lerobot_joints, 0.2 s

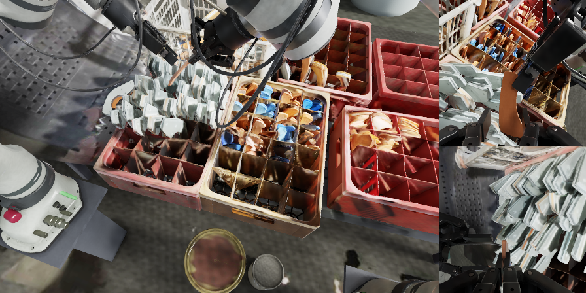R joints 18 7 38 -118 51 153 14, 354 128 330, 0 70 -71, 0 -71 -70, 4. L joints -37 -31 13 -152 -46 132 57, 349 185 325, -1 -71 -71, -81 -41 42, 43. Camera -98 -78 718, 51 16 -85, 30 -95 0
{"right_j1.pos": 18.4, "right_j2.pos": 6.8, "right_j3.pos": 38.3, "right_j4.pos": -118.0, "right_j5.pos": 50.9, "right_j6.pos": 153.2, "right_j7.pos": 13.8, "right_grip.pos": 4, "left_j1.pos": -37.2, "left_j2.pos": -31.3, "left_j3.pos": 13.2, "left_j4.pos": -152.1, "left_j5.pos": -46.3, "left_j6.pos": 132.2, "left_j7.pos": 57.2, "left_grip.pos": 49}

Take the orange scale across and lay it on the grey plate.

{"right_j1.pos": 18.4, "right_j2.pos": 6.8, "right_j3.pos": 38.3, "right_j4.pos": -118.0, "right_j5.pos": 50.9, "right_j6.pos": 153.2, "right_j7.pos": 13.8, "right_grip.pos": 1, "left_j1.pos": -38.2, "left_j2.pos": -30.0, "left_j3.pos": 13.1, "left_j4.pos": -151.9, "left_j5.pos": -48.1, "left_j6.pos": 133.3, "left_j7.pos": 59.7, "left_grip.pos": 50}
